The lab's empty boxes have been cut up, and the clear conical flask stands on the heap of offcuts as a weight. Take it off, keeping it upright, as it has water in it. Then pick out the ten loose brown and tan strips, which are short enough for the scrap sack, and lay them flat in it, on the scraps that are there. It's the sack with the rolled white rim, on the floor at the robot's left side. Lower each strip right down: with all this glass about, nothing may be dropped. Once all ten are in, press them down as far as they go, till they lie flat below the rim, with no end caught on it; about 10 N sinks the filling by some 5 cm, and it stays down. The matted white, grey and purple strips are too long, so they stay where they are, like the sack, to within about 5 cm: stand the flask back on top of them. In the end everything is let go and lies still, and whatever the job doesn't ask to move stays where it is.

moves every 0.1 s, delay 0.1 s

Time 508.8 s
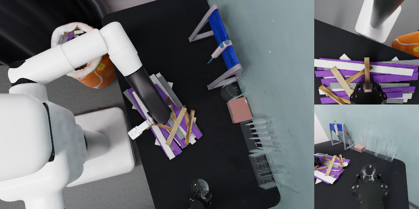C580 R551753199562526574577500436039e435712135 L504781283501600503439499579030e462675336

L499504500
L500504500e502495496
L500503500500499500495e503494496
L501501501500500500495
L501500501500500500495
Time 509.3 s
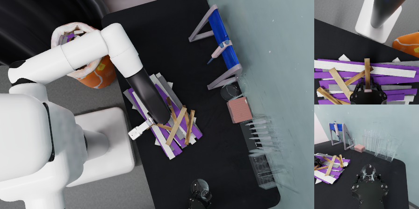C580 R551753199562526574577500436039e435712135 L503782282501600503439499579028e463675334

L500500501500500500495
L500500501500500500495
L500500501500500500495
L500500501500500500495
L500500500500500500495
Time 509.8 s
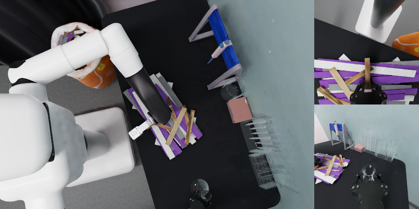C580 R551753199562526574577500436039e435712135 L504782282501600502439499579020e463675334

L500500500500500500495
L500500500500500500495
L500500500500500500495
L500500500500500500495
L489483511500500500508
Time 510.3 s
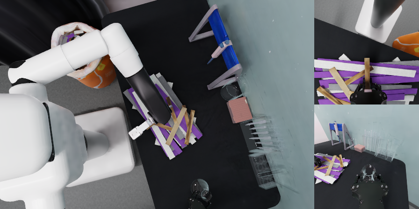C580 R551753199562526574577500436039e435712135 L504782283501600502439499579017e462674336

L478467523
L476471529500502499500
L476483527500504499500
L474491527500505500500
L475494527500505500500
